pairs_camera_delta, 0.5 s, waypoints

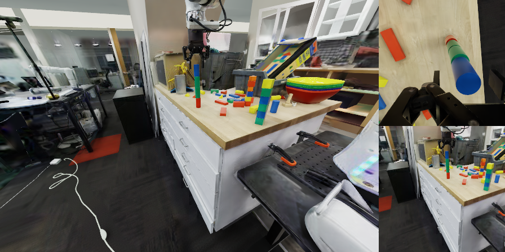R 39 -318 645, 6 88 47, -97 17 -20, 66. Camera 250, -6 -88 -47

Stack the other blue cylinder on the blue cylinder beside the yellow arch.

position x=-1 y=+0 z=+0 rotation rx=-0.2 ry=+0.0 rz=-0.1 grip=-53
